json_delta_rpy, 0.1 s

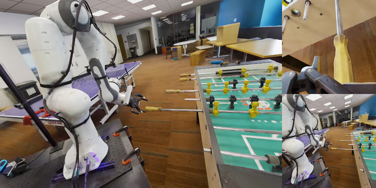R 409 133 128, 81 -33 -49, -58 -58 -57, 88. Camera 139 -528 562, 32 85 -42, 88 -42 -19

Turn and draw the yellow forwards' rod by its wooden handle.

{"arm": {"position": {"x": 1.3, "y": -0.8, "z": 7.8}, "rotation": {"roll": -0.1, "pitch": 1.0, "yaw": 0.3}, "grip": 1.00}}
